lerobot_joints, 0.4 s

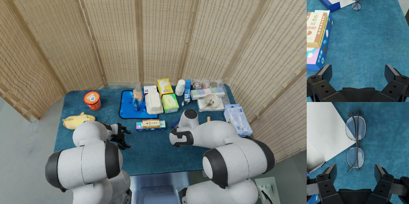R joints 6 -2 7 -159 0 157 48, 374 -163 79, 0 -1 -100, -98 -18 0, 62. L joints 32 -8 -21 -163 -65 125 104, 328 182 115, 7 -71 -70, -99 -11 0, 85. Camera -84 47 1225, 54 -1 -84, 3 -100 3
{"right_j1.pos": 6.4, "right_j2.pos": -1.8, "right_j3.pos": 6.8, "right_j4.pos": -158.9, "right_j5.pos": -0.3, "right_j6.pos": 156.8, "right_j7.pos": 48.1, "right_grip.pos": 73, "left_j1.pos": 31.8, "left_j2.pos": -8.3, "left_j3.pos": -20.7, "left_j4.pos": -162.9, "left_j5.pos": -65.4, "left_j6.pos": 125.4, "left_j7.pos": 104.2, "left_grip.pos": 100}

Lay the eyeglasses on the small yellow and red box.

{"right_j1.pos": 6.1, "right_j2.pos": 5.7, "right_j3.pos": 6.2, "right_j4.pos": -158.4, "right_j5.pos": -2.9, "right_j6.pos": 163.7, "right_j7.pos": 49.7, "right_grip.pos": 73, "left_j1.pos": 31.8, "left_j2.pos": -8.3, "left_j3.pos": -20.7, "left_j4.pos": -162.9, "left_j5.pos": -65.4, "left_j6.pos": 125.4, "left_j7.pos": 104.2, "left_grip.pos": 100}
